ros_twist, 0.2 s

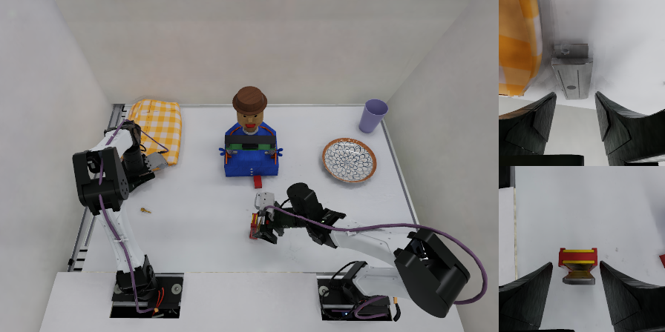R 174 -20 92, 10 90 -43, 99 -12 -2, 63. L 354 446 18, -11 18 -98, -85 -53 0, 55. Camera -139 -17 935, 53 2 -85, 1 -100 -2

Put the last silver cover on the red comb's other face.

right_twist: {linear: {x: 0.002, y: 0.011, z: -0.007}, angular: {x: 0.00, y: 0.00, z: 0.00}}
right_gripper: {position: 0.065}
left_twist: {linear: {x: 0.001, y: -0.001, z: 0.002}, angular: {x: 0.00, y: 0.00, z: 0.00}}
left_gripper: {position: 0.054}
